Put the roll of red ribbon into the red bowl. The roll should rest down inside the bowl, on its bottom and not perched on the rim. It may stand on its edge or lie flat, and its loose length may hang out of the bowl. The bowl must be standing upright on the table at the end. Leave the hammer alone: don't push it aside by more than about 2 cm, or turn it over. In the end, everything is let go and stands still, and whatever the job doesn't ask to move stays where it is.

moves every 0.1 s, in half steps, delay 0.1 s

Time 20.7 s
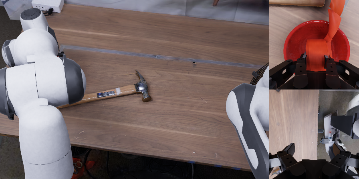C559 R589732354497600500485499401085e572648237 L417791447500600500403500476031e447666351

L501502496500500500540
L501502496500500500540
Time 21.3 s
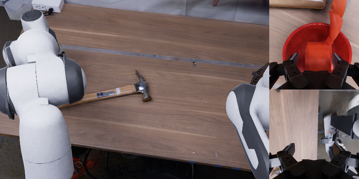C559 R589732354497600500485499401085e572648237 L418794446500600498403500476072e447666352

L497484507
L497486505
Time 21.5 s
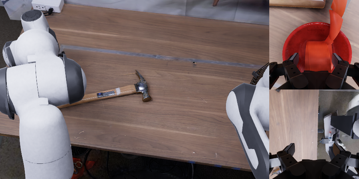C559 R589732354497600500485499401085e572648237 L418793446500600499403500476072e447666352

L498488502
L498494500
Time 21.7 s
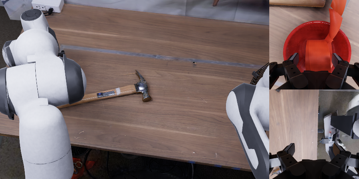C559 R589732354497600500485499401085e572648237 L417792447500600500403500476072e447666351

hold
L499502496
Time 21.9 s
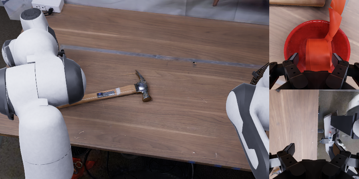C559 R589732354497600500485499401085e572648237 L417791447500600500403500476072e447666351

L499480496
L499456496
L499412494
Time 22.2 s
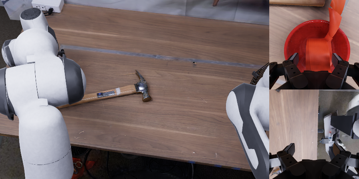C559 R589732354497600500485499401085e572648237 L417791448500600501403500476072e447665351

L501378490
L498366488
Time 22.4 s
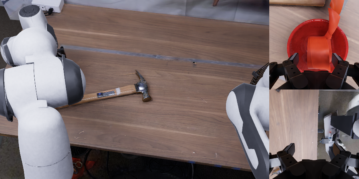C559 R589732354497600500485499401085e572648237 L418783448501600502403501476072e447662348

L496368486
L494412489495500505500
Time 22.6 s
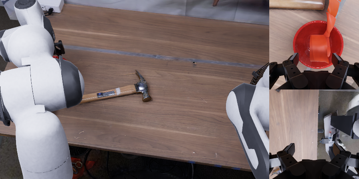C559 R589732354497600500485499401085e572648237 L418775448502600502403502477072e447659344

L493456491495498505500
L493492493493498505500
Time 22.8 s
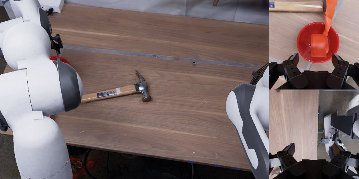C559 R589732354497600500485499401085e572648237 L418766448502600503403503477072e447656341

L493510495493498505500
L493512495493498505500
